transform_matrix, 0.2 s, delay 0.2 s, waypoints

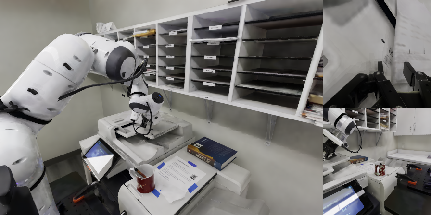R 667 305 149, 24 66 -71, 66 43 62, 38. Camera 10 -467 616, 70 63 -33, 67 -74 -1
matrix: -0.710 0.663 0.237 0.667 0.618 0.426 0.661 0.305 0.337 0.615 -0.713 0.149; gripper: 0.038

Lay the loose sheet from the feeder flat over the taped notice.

matrix: -0.695 0.678 0.238 0.685 0.632 0.418 0.653 0.327 0.343 0.604 -0.719 0.138
